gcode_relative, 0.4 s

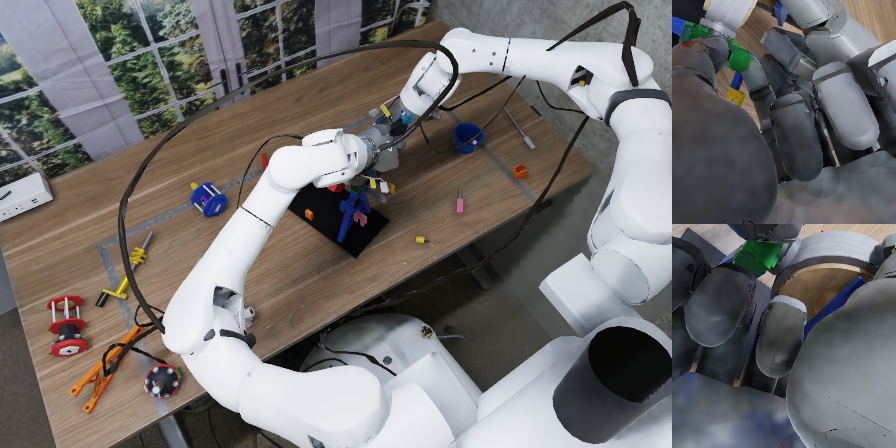R 511 -72 205, -28 89 -36, -11 34 93, 77, tips -69 -111 238, -70 -206 237, -24 -130 145, -1 -129 144, 15 -131 138. L 469 -85 236, 50 17 -85, 27 -96 -4, 11, tips -51 158 218, -52 178 219, -26 152 124, -7 162 127, 13 158 114. Camera -15 290 1093, 42 -27 -87, -54 -84 0

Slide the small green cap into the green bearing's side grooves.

T1 G91 G1 X0.0 Y0.0 Z0.0 A0.0 B0.0 C0.0 S35.5
T2 G91 G1 X1.9 Y0.7 Z0.0 A0.0 B0.0 C0.0 S0.0
